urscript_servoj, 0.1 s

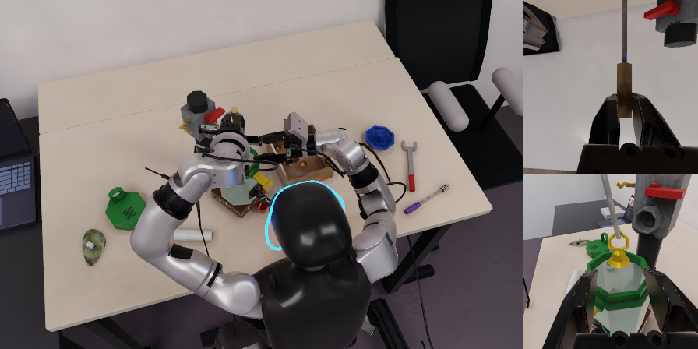R joints -56 -36 7 -8 40 52 48, 335 -6 217, 31 93 -18, 95 -32 -1, 42. L joints -127 68 -57 -4 25 -48 -69, 310 50 379, 88 -32 -35, 34 94 0, 13. Camera -237 159 1067, 50 -15 -85, -29 -96 0
servoj([-0.9812, -0.6341, 0.1155, -0.1371, 0.7033, 0.9088, 0.8457]) # right
rq_move(130) # right
servoj([-2.2123, 1.1851, -0.9973, -0.0779, 0.4409, -0.8457, -1.2080]) # left
rq_move(216) # left

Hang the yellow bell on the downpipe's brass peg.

servoj([-0.9916, -0.5827, 0.1342, -0.1477, 0.6912, 0.9271, 0.7775]) # right
rq_move(255) # left
